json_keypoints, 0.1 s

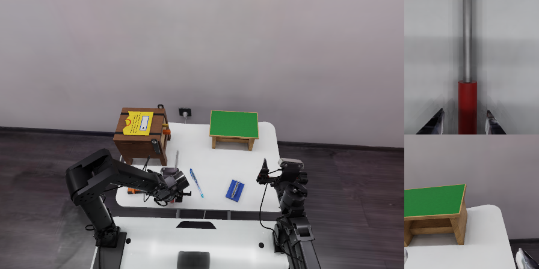R 242 -289 217, 98 4 -19, 1 -99 -13, 88. L 183 110 31, 31 0 -95, -1 -100 0, 36. Camera -185 -49 1007, 57 4 -82, 3 -100 -2
{"right": {"points": [123.9, -293.6, 240.0, 241.0, -235.9, 224.3, 242.2, -342.7, 209.9]}, "left": {"points": [145.8, 109.7, 144.5, 183.1, 81.9, 30.5, 183.7, 137.4, 30.7]}}

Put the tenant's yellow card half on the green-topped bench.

{"left": {"points": [148.3, 105.8, 174.2, 183.7, 66.7, 59.2, 184.4, 146.9, 60.1]}}
